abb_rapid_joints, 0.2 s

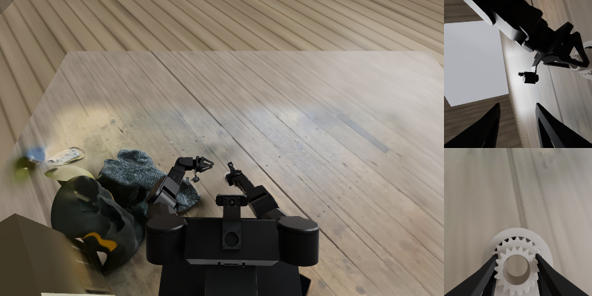R joints -33 -8 25 -17 -3 7 10, 523 -9 39, 57 31 -76, 47 -88 -1, 41. L joints 37 -18 -45 30 -63 33 70, 500 106 218, 8 -97 -24, 7 25 -97, 39. Camera -152 13 1442, 53 2 -85, 1 -100 -2
T_ROB_R: MoveAbsJ [-33.3,-8.4,24.9,-17.2,-3.2,7.2,10.3], vmax, fine, tool0;
T_ROB_R: g_MoveTo 40.6;
T_ROB_L: MoveAbsJ [37.3,-17.7,-45.0,30.4,-62.9,32.8,70.5], vmax, fine, tool0;
T_ROB_L: g_MoveTo 39.1;

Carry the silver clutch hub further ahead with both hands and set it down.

T_ROB_R: MoveAbsJ [-33.4,-8.6,24.8,-16.9,-3.0,7.1,11.1], vmax, fine, tool0;
T_ROB_R: g_MoveTo 0.0;
T_ROB_L: MoveAbsJ [37.4,-17.7,-45.2,30.7,-63.0,33.1,70.1], vmax, fine, tool0;
T_ROB_L: g_MoveTo 40.4;
